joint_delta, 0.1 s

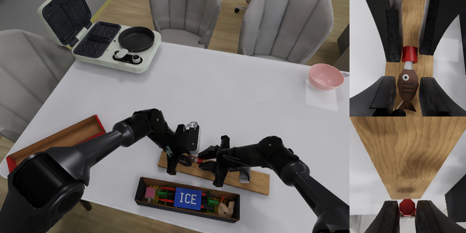R joints 17 116 -77 56 54 73, 373 -30 57, 0 71 -70, -100 2 2, 15. L joints -24 119 -86 -39 54 88, 374 16 61, 0 -53 -85, -100 1 0, 20. Camera 105 -3 695, 54 12 -83, 22 -97 0

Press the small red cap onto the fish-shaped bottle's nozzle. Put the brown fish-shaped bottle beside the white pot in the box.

R509506487500491506494 L492510482504499487495
